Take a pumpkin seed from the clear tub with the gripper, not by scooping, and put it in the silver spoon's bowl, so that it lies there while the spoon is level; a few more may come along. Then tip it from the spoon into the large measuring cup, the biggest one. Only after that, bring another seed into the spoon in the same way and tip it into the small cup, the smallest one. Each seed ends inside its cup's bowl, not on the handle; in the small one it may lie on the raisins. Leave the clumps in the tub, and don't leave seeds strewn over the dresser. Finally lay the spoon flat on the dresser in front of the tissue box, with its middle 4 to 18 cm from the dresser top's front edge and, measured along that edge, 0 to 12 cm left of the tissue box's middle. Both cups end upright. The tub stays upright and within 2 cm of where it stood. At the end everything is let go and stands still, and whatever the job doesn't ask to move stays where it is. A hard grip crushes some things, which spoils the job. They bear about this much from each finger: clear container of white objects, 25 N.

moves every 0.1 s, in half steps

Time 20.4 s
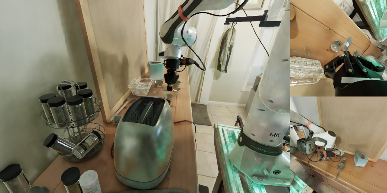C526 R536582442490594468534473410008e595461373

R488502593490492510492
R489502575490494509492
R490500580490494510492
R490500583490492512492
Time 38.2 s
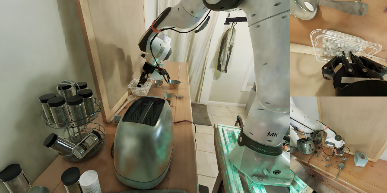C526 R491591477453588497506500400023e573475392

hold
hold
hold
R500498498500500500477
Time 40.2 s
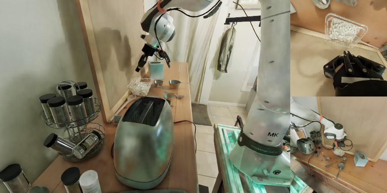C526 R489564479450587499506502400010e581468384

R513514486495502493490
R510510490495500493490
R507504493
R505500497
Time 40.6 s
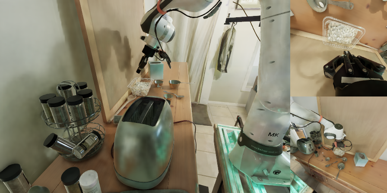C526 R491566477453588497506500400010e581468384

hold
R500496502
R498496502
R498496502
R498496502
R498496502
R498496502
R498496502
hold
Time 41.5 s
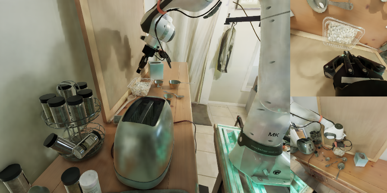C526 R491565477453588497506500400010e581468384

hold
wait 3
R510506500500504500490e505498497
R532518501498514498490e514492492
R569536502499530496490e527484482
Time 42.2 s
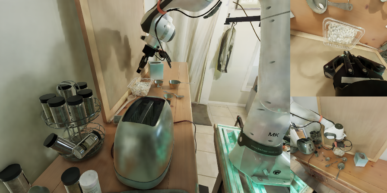C526 R491565477453588497505499400010e581468384

R612558497497546493490e544474471
R653574484497562491490e560466456
R687580463498570489490e577458442
R707582440498576489490e587456430
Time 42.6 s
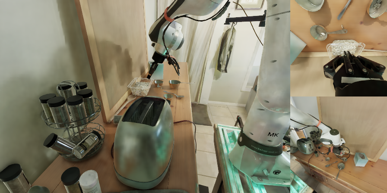C526 R511578479459591508474497404010e586465381

R713578417499576492490e595456421
R708570400501574492490e595460417
R693560389503568494490e591466416
R669548391505560497490e583472419
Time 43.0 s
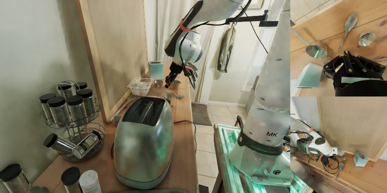C526 R540590469470593520440498420010e596461374

R637532402506548499490e571478429
R596516425506532499490e556484443
R557502451506518501490e540490458
R531492475506510501490
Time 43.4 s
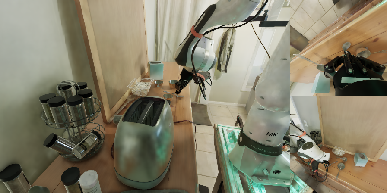C526 R553595459474593525429499430010e602459368

R518490489506506501490
R515490494506504501490
R515494496
R515494496
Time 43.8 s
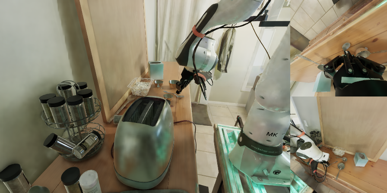C526 R554594459474593526427499431010e603458366

R513496496
R507496495
R503496496
hold
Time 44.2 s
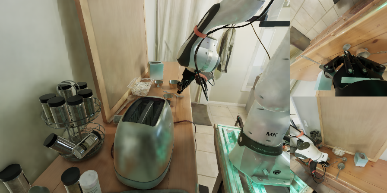C526 R555594458474592528427500432010e604458365

hold
hold
hold
hold
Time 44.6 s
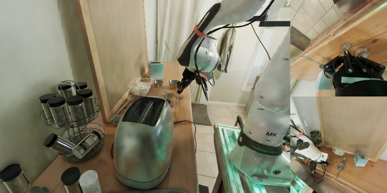C526 R555593458474592528427500432010e604458365

hold
hold
hold
hold
hold
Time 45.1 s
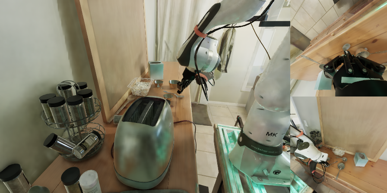C526 R555593458474592528427500432010e604458365

R500512498
R503522496
R501526496
R500526498
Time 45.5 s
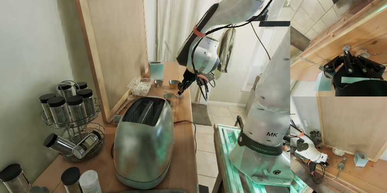C526 R556595457473592528427499432010e604458365

R497518504500500498514
R497508508500500498509
R494504511500500498509
R494502511
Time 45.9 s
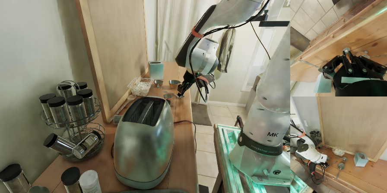C526 R556597456474592528427500432018e602458367

R491496517490500488500
R486492520477500478500
R484490520465502468500
R491488519456504460500
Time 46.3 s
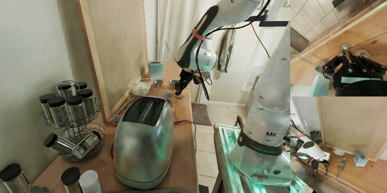C526 R552596457479596520429499429018e602459368

R498488524455508456500
R499488532457508454500
R492498533459508456500
R489508531459506456500
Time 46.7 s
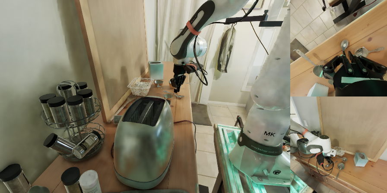C526 R551592460498600499429498430018e598460373

R488522533462506459506
R488528533466504462506
R493528527476504472500
R496526522485504479500
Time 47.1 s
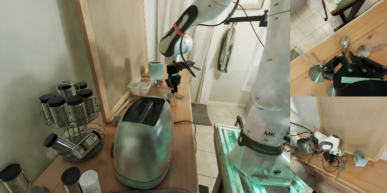C526 R548595463512598484428498430025e589465384

R502522514493504485500
R505516507496504489500
R506514503497504491500
R504512501497504491500
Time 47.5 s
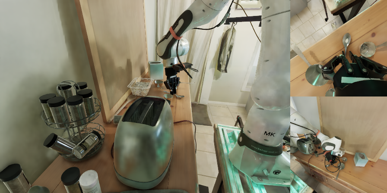C526 R548599465514597482428498431025e586468388

R504514501497504491500
R504510501499504494500
R504506499499504494500
R504502499499504494500
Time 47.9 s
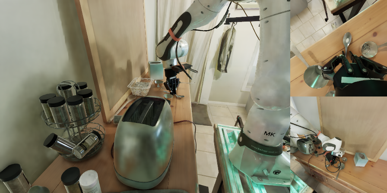C526 R548601465515597482428498431025e585469390

R504498499499504494500
R504498499499504494500
R505498497499504494500
R507498497499502494500
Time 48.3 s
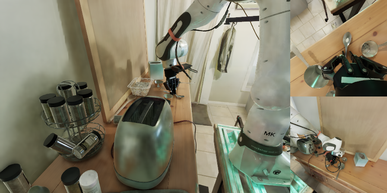C526 R547601465516597482427499431025e585469390

R507498497
R504498499
hold
hold
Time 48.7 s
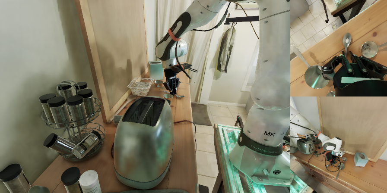C526 R548600465518597481427500432025e584469390

hold
hold
R502500500500500500475
R502498500500500500475
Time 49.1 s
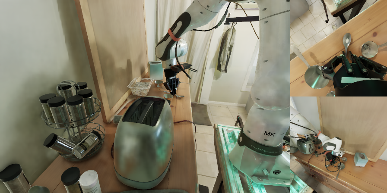C526 R548600465518597481427500431017e584469390

R500500500500500500478
R500500500500500502488
R499478506506516503494
R498456514510532504494
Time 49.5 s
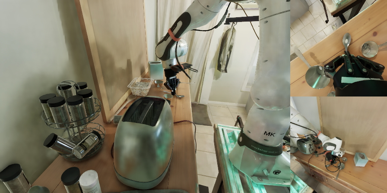C526 R548600466518597482425501434006e585469390

R491438519513544504494
R487426518517550507494
R490428510517554507494
R495434505517554509494
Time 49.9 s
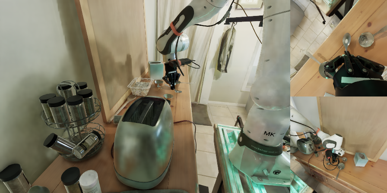C526 R547593470514598486413505451006e587467387

R494442499515554509494
R493446493515554509494
R490450486516554511494
R487450484516554511494
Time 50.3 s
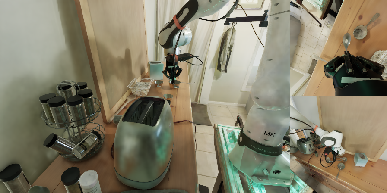C526 R547583473509599491402507480006e590464383

R485450481518554511494
R487450480518554511494
R494458477521554510494
R500466476521554510494
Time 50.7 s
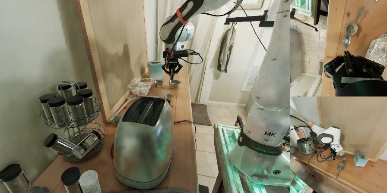C526 R545577473505600498400505508006e594462378

R500482474519548507494
R497494473517540507494
R494514477511526506494
R493524481507514505494
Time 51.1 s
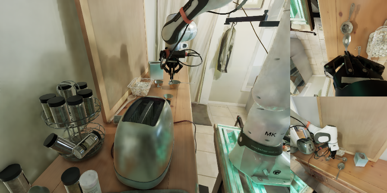C526 R544575472504600503404503526006e596461374

R494530485505506505494
R496530489503502505494
R495528491
R493528493
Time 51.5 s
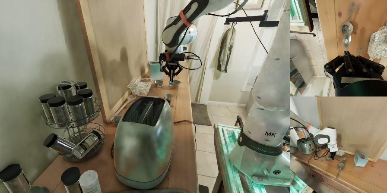C526 R544578470504600504404502529006e596461374

R493528495
R493528495
R493522495
R493516493
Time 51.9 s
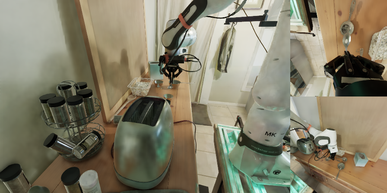C526 R544582471504600504404503528006e595461376

R493510493
R493506493503500505494
R493506493503500505494
R493506493503500505494
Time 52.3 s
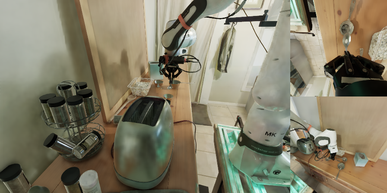C526 R543582471503600505404502528006e594461376

R495504491
R497502491
R499498494
R501494496
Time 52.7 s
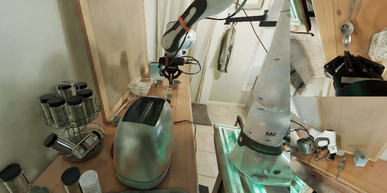C526 R543584470503600505404501528006e594461376

R501492496
R501494496
R500496498
hold
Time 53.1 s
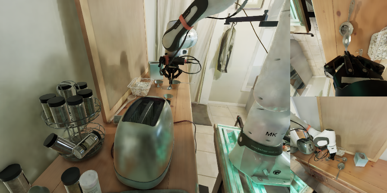C526 R543582470502600506404500529006e595461375

hold
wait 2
R498498498513500496494
R499494496528500491494
R497490491541500487494
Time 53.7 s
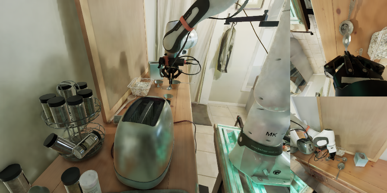C526 R543582470504599512404501529006e596461374

R497486483547500486494
R496482477549500488494
R496480475549500488494
R496480475549500488494
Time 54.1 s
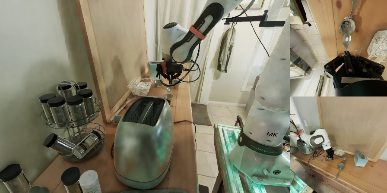C526 R542581468511594533404502528006e599459369

R496480477551500488494
R494480477551500488494
R494482479551500488494
R497480479551502486494
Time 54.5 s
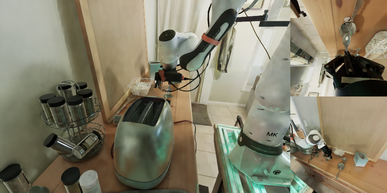C526 R541580464517581557404501528006e600458364

R497478481551502486494
R495478481553502487494
R493478481553502487494
R494480489540500491494
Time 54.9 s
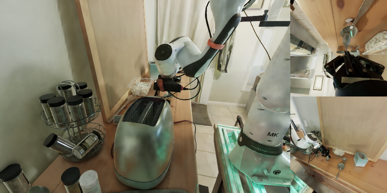C526 R541579459523564573404501529006e599458362

R494484499525500494494
R494486509515500496494
R497488518511500498494
R498474524495498503494
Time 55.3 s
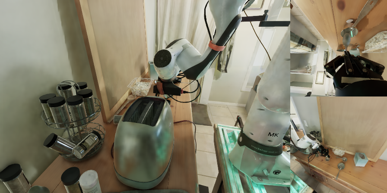C526 R541578458524560577404501529006e599458361

R499458532481498507494
R506454558469488503494
R514450582462478500494
R514460571472480497494
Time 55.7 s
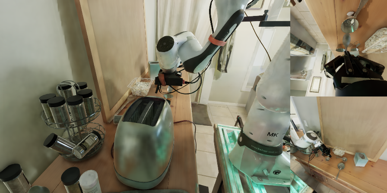C526 R541574463521569570403503526006e602458361

R517468576470476495494
R512476575467472492494
R513480588463466492494
R517480602461464491494
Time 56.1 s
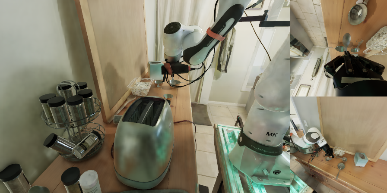C526 R545570471515579559401509514006e605458362

R512490585473472493494
R509502589473470493494
R507512588471468493494
R508522595465464490494
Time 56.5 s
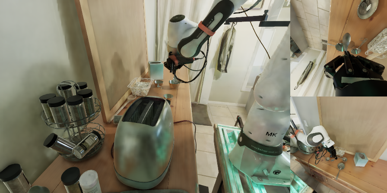C526 R549569482509589545401513496006e603459367

R513526604463462490494
R516532608464462488494
R518540607462462487494
R518542607460462487494
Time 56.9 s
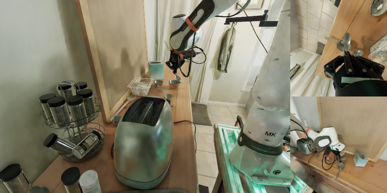C526 R553573493506596528404514475006e596462378

R519544605460462487494
R519544603460462487494
R517546600459462489494
R516548598457462489494
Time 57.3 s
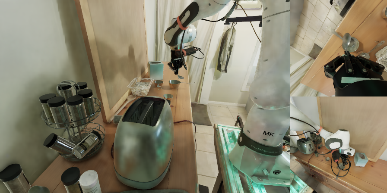C526 R558578504509599510411513456006e589469392

R516548596457462491494
R511552587457462491494
R509554579457462493494
R510562575463468494494
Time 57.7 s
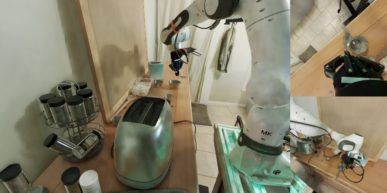C526 R562583512516598491421507439006e584482407

R510566573470474497494
R506554562480484501494
R503554551487490502494
R503548541493494503494
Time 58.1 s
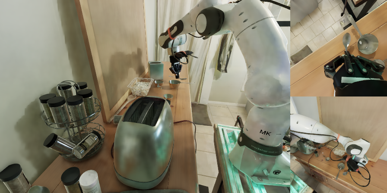C526 R564591518519597482427502432006e582495418

R502542533497496504494
R502536527
R502532523
R503530521
